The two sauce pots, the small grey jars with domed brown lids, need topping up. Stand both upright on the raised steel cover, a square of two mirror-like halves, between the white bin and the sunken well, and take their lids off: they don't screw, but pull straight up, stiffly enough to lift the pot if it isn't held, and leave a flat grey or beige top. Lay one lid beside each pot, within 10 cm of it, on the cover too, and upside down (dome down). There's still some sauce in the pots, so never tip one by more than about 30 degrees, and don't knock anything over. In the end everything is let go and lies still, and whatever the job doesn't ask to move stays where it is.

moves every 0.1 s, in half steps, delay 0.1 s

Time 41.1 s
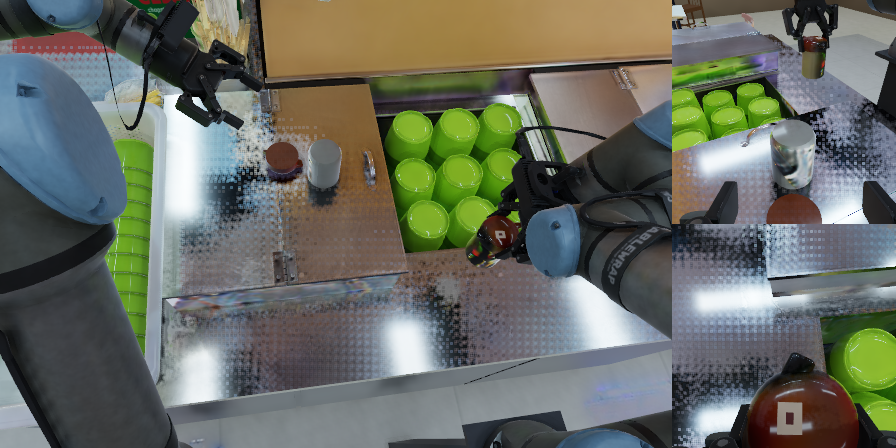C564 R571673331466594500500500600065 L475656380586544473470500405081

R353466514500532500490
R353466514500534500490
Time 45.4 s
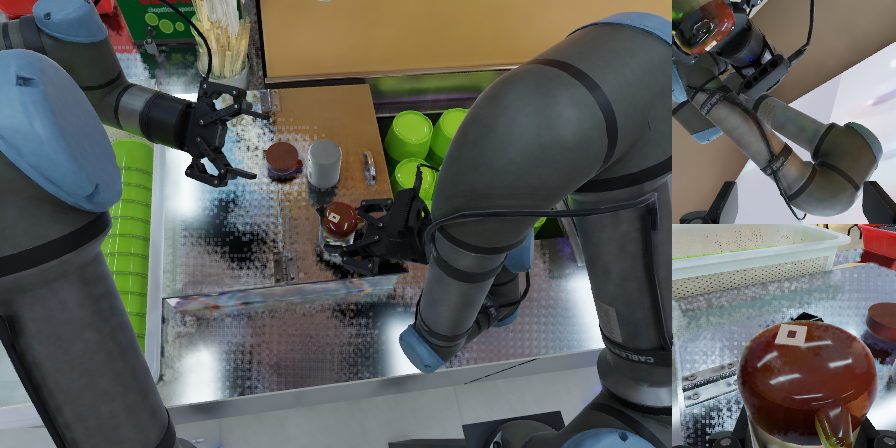C564 R508683337415544527530500595063 L485636345592483465524453585081

R481396507 L540530485410508513500
R473378509 L531524492436508509500
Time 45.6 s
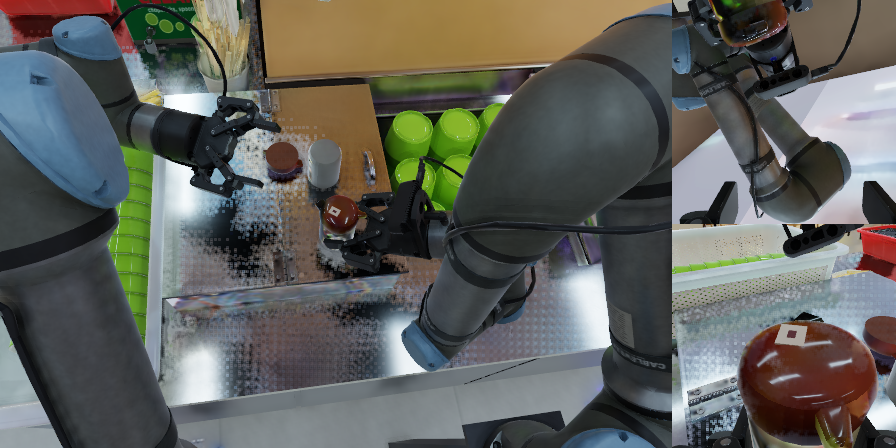C564 R507674338415544527530500595063 L488639343592478468528480594081

R473380509 L521520494452506507500
R479406506 L510510497480502501500
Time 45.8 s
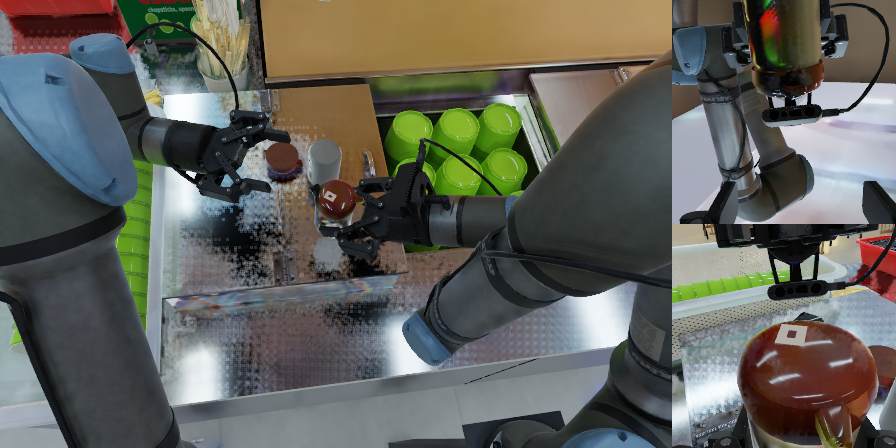C564 R504664338415544527530500595063 L490640343592475470530496595081

R483430505 L506506498490500503500
R492470502 L501502498
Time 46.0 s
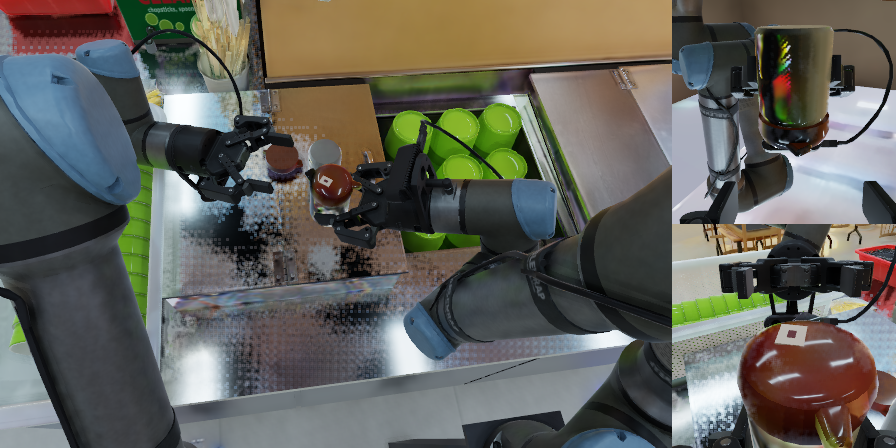C564 R503657339415544527530500595063 L491641343592474471530500595081

R494484502
R499498502
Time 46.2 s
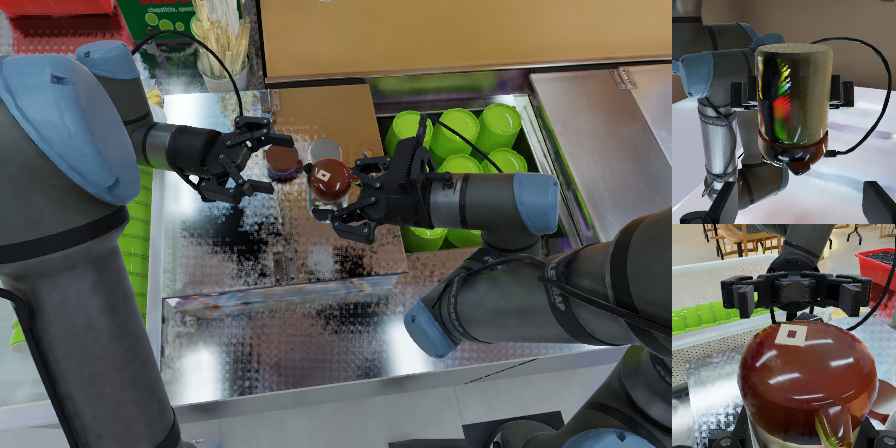C564 R502655339415544527530500595063 L491641343592474471530500595081

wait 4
L513500494
L527498491
L551498482
